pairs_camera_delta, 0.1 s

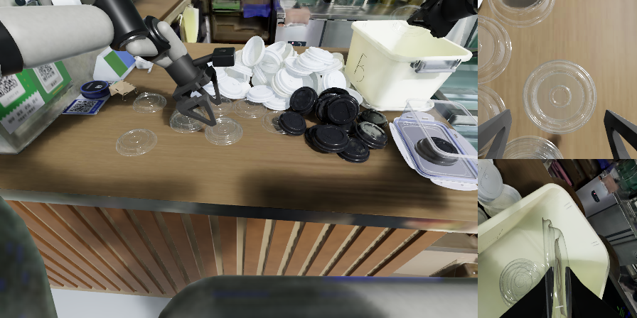R 421 -337 568, -18 -27 95, 58 -81 -12, 10. L -57 -111 541, 51 63 58, -7 70 -71, 84. Base. Camera 373, 1 -70 -72

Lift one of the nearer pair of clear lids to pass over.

R: position x=+5 y=-1 z=+2 rotation rx=-0.5 ry=+0.5 rz=+1.0 grip=-1 | L: position x=+1 y=+3 z=+5 rotation rx=+0.5 ry=-0.4 rz=+0.1 grip=-1 | base forward=+0 left=+0 turn_left=+0.0
